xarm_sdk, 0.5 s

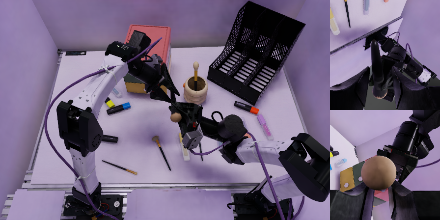R 252 11 256, 28 93 25, 27 -32 91, 20. L 304 10 249, -8 -75 -66, 23 -66 72, 37. Camera -184 20 942, 53 2 -85, -1 -100 -3
right.set_servo_cartesian([252.0, 10.9, 255.9, 74.7, -19.9, 168.8])
right.set_gripper_position(206)
left.set_servo_cartesian([303.8, 10.0, 249.2, 132.7, 12.9, 5.3])
left.set_gripper_position(384)

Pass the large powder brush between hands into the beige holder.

right.set_servo_cartesian([263.4, 9.2, 256.0, 75.3, -23.8, 166.9])
right.set_gripper_position(0)
left.set_servo_cartesian([299.6, 10.1, 267.3, 130.2, 12.0, 3.6])
left.set_gripper_position(383)
